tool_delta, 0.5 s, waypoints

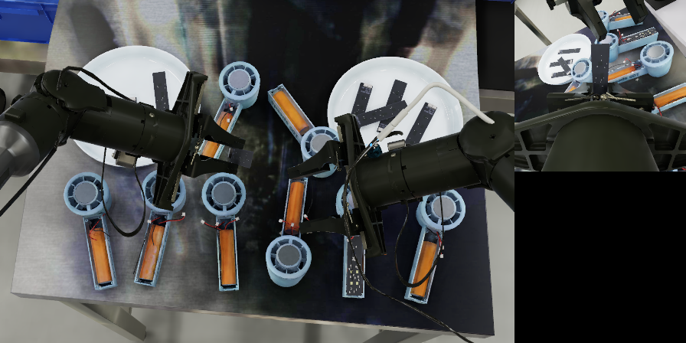R 64 714 232, -84 55 -6, -20 -20 96, 53. L -29 725 294, 81 58 0, -25 35 -90, 19. Camera 859, 1 94 35, 100 -1 0

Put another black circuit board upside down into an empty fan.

R537562489475531516501 L528500514509529462495
